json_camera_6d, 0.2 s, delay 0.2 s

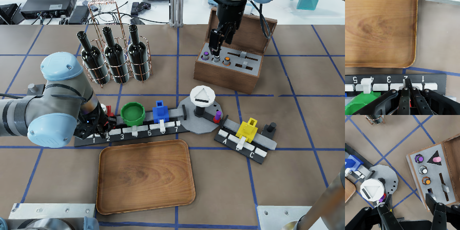R 163 -221 701, 2 54 84, 64 -65 41, 72. L -233 65 712, 1 54 84, -99 13 -7, 1. Camera 702, -1 -54 -84
{"right": {"position": [0.163, -0.221, 0.701], "rotation": [-0.771, -0.527, 0.357, 0.636, -0.653, 0.411], "gripper": 0.072}, "left": {"position": [-0.233, 0.065, 0.712], "rotation": [0.148, 0.831, -0.537, -0.989, 0.131, -0.071], "gripper": 0.001}}

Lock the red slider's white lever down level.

{"right": {"position": [0.164, -0.221, 0.701], "rotation": [-0.771, -0.528, 0.357, 0.637, -0.653, 0.409], "gripper": 0.072}, "left": {"position": [-0.233, 0.072, 0.719], "rotation": [0.148, 0.831, -0.536, -0.989, 0.131, -0.071], "gripper": 0.000}}
